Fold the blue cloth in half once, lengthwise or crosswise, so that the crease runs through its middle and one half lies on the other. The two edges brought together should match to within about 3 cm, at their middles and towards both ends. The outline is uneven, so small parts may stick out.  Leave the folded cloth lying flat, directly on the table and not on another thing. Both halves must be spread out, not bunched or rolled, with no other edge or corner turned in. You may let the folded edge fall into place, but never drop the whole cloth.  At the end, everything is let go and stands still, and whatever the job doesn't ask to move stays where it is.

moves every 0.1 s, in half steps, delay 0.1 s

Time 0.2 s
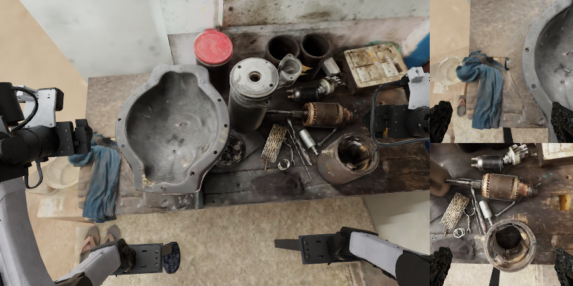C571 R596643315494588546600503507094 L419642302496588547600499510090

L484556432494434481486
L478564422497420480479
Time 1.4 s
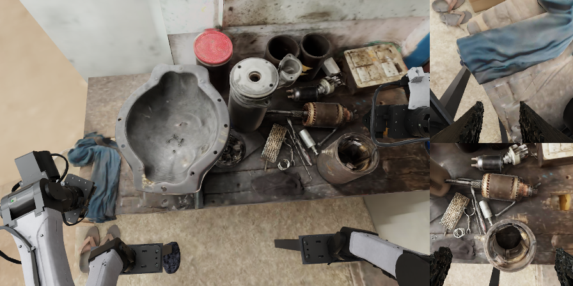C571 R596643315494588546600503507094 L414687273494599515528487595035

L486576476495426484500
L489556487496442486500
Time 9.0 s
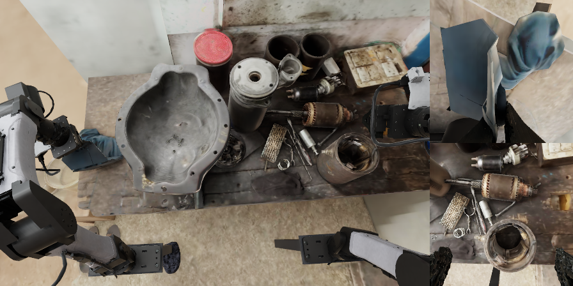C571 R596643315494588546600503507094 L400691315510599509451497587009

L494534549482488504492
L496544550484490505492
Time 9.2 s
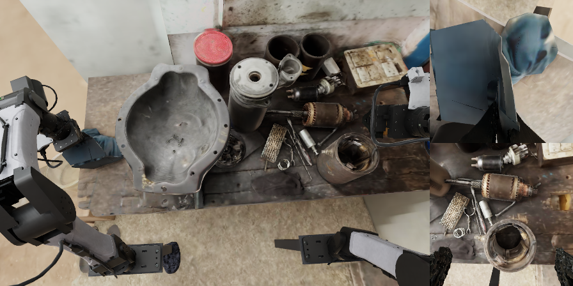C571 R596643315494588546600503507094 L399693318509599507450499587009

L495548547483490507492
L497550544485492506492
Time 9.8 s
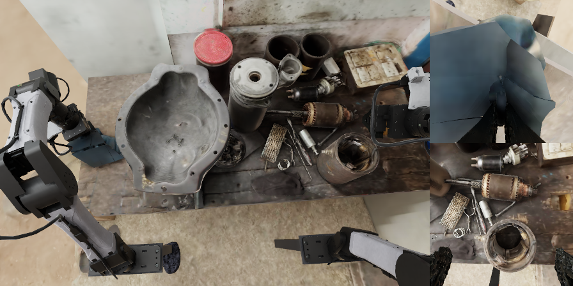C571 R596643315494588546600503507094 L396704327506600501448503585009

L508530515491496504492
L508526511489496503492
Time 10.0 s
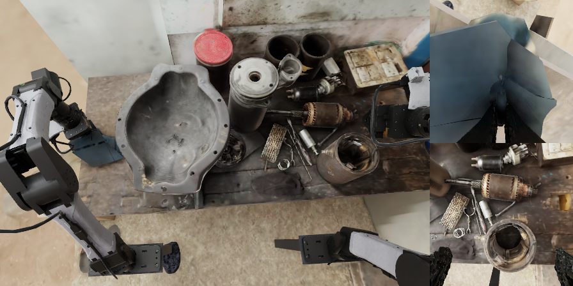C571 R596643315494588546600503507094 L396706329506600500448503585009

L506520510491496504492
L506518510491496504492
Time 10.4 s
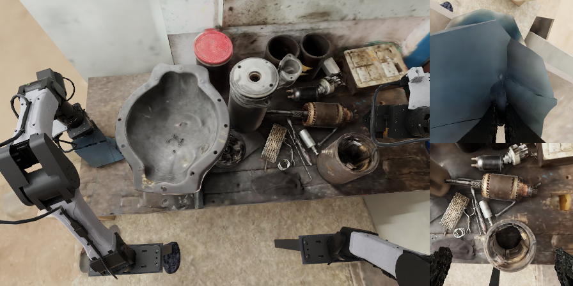C571 R596643315494588546600503507094 L396710330505600499448503585009

L507516508489496503492
L507510504492496502492
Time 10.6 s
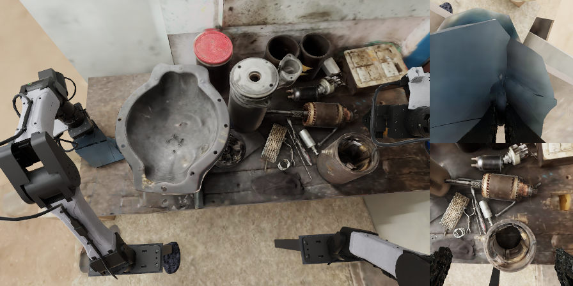C571 R596643315494588546600503507094 L396711331504600499448503585009

L509504500492496502492
L510502499492496502492
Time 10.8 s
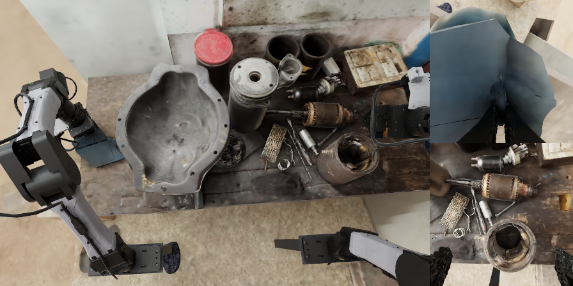C571 R596643315494588546600503507094 L395712332504600499448503585009

L511502497492496502492
L511502497492496502492
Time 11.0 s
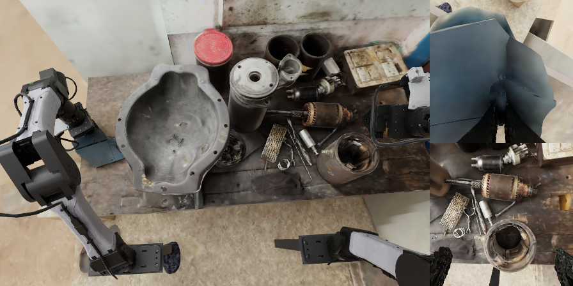C571 R596643315494588546600503507094 L395711332503600499447503585009

L509502496493498501492
L507502492492498498492
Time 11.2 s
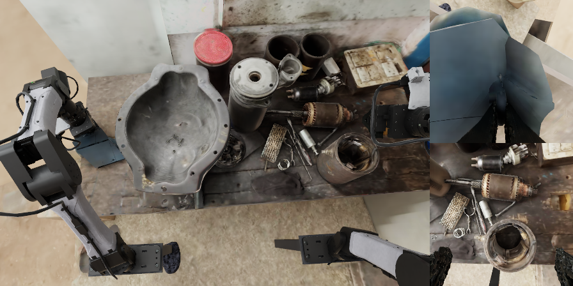C571 R596643315494588546600503507094 L396712333502600498447503585009

L504502488492498498492
L504500488494498499492
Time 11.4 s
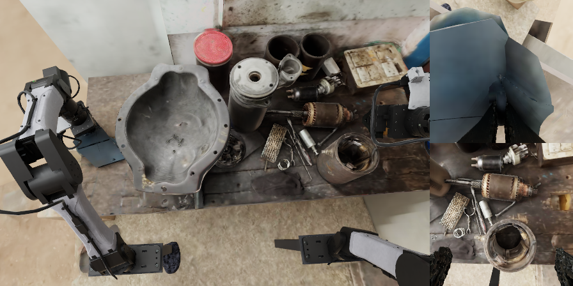C571 R596643315494588546600503507094 L396712333502600497446504584009

L504500488
L505500491
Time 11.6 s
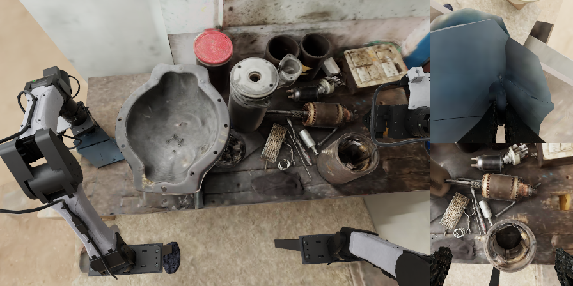C571 R596643315494588546600503507094 L396712332503600497446504584009

L504500493
L503500495
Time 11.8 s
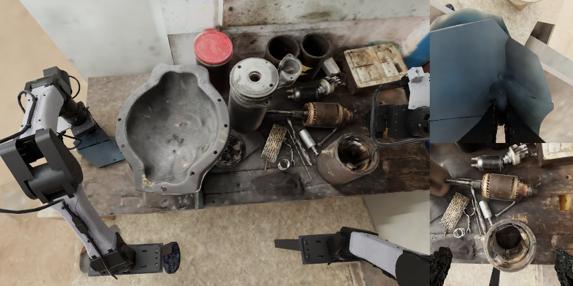C571 R596643315494588546600503507094 L396712332503600496446505584009

L502500496
hold
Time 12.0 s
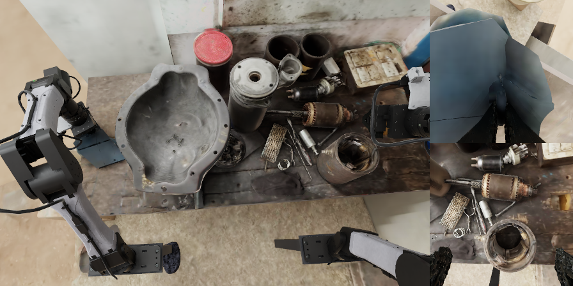C571 R596643315494588546600503507094 L397712332503600496446505584009

hold
L499498502498502499514
L497496505498502499514
L497456505505510503516
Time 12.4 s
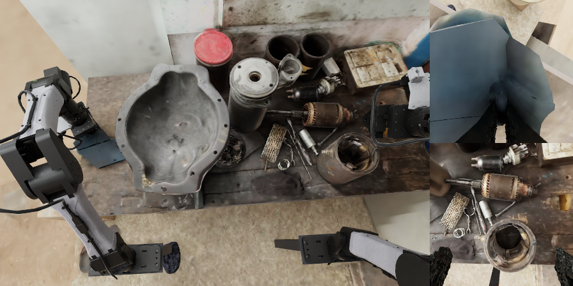C571 R596643315494588546600503507094 L397712331503600495446506584015

L496416507515518506506
L501386494522524510518
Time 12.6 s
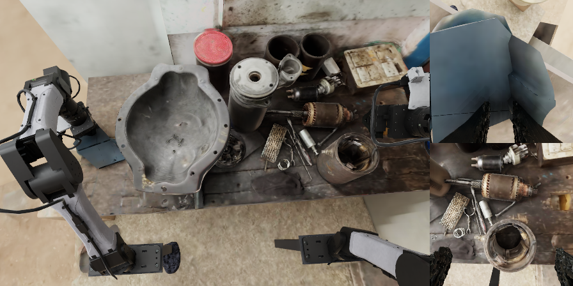C571 R596643315494588546600503507094 L397711331503600494446507584024

L503352486531528514515
L513344464534532516522
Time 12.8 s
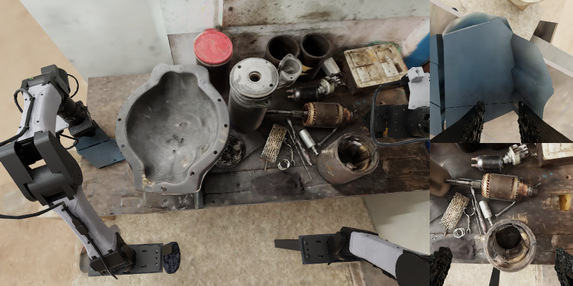C571 R596643315494588546600503507094 L397705330502600496450504587037

L520360442531532514515
L515412456519526510508
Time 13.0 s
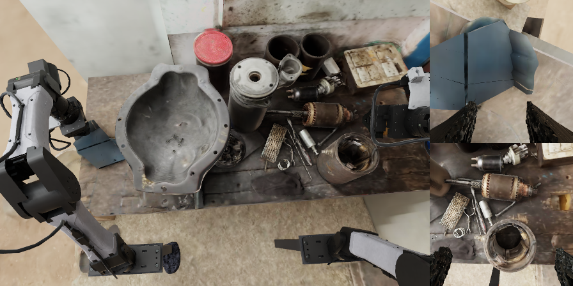C571 R596643315494588546600503507094 L399693327498600505456495590051

L506454481512518507500
L496482503509512505500
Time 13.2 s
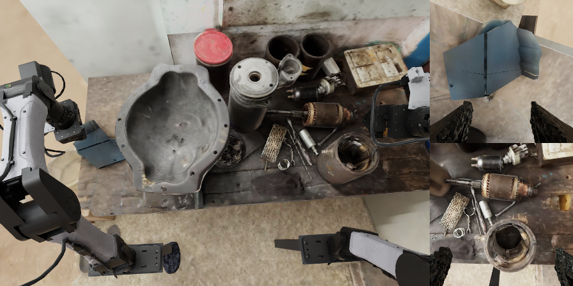C571 R596643315494588546600503507094 L400686322497600509460491591055

L495492504507508504500
L493490508507506504500
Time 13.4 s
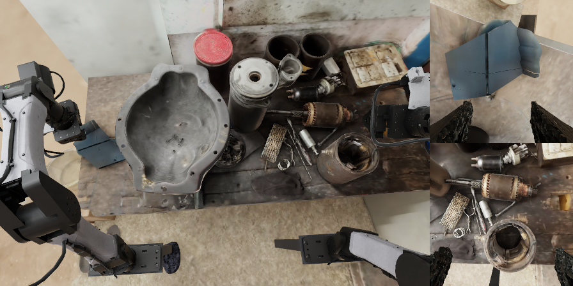C571 R596643315494588546600503507094 L401686322497600509462491592055

L493488508509506505500
L493488510509504505500
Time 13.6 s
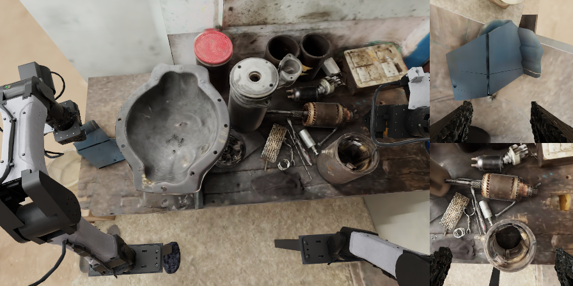C571 R596643315494588546600503507094 L401686321497600508463491593055

L494488511510502503500
L493484512510502503500
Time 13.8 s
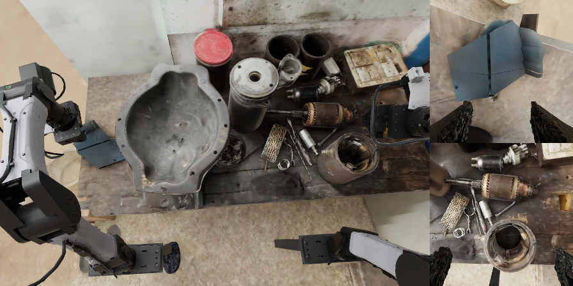C571 R596643315494588546600503507094 L401686321497600508464491593055

L493486512510500503500
L495490509506500501500
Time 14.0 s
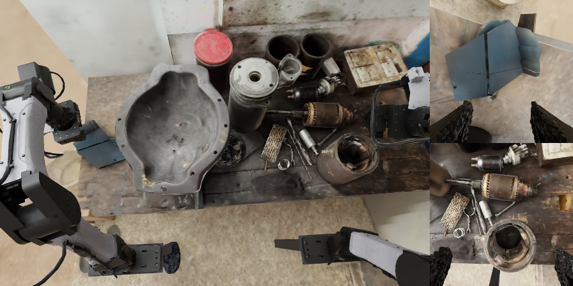C571 R596643315494588546600503507094 L401685322496599510465489593055

L496496507
L498500504
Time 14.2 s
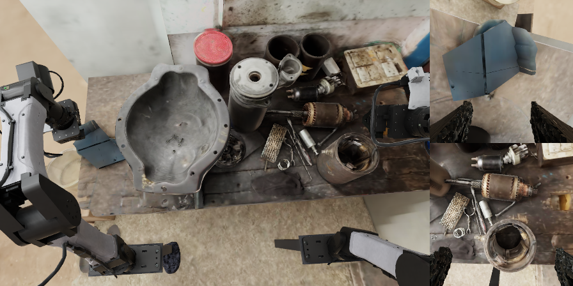C571 R596643315494588546600503507094 L400684322496599511466488593055

L500500504
hold
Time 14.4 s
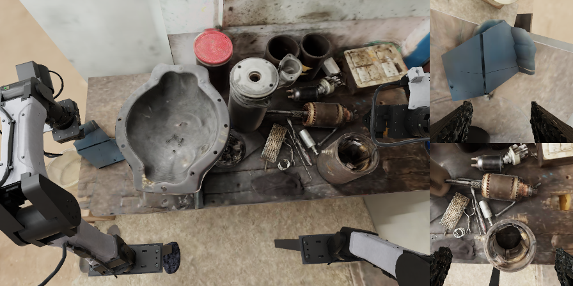C571 R596643315494588546600503507094 L400684323496599512466487593055

hold
hold
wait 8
